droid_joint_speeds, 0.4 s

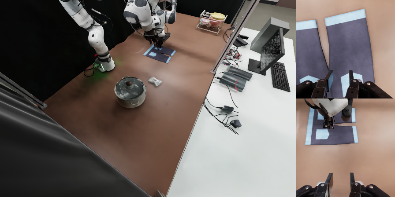R joints 38 -22 -20 -142 18 130 -83, 422 -311 306, 4 40 -92, 100 0 5, 35. L joints -32 43 -36 -90 33 122 -72, 371 -60 99, 5 5 -100, -10 -99 -6, 35. Camera 872 -1143 881, -28 47 -83, 86 52 0

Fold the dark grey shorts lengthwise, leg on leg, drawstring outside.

[0.00, 0.00, -0.01, 0.00, 0.00, 0.00, 0.00, 0.61, -0.16, 0.30, 0.04, 0.49, -0.09, -0.08, -0.07, 0.61]
